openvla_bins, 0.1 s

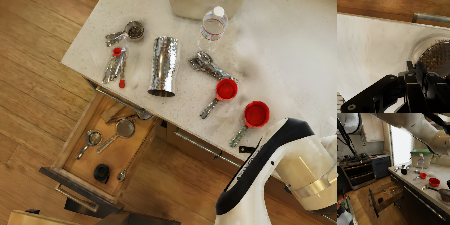R 344 132 834, 0 19 98, -93 -35 7, 6. Camera 884, 1 -19 -98

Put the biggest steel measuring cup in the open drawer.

126 126 120 128 128 128 0
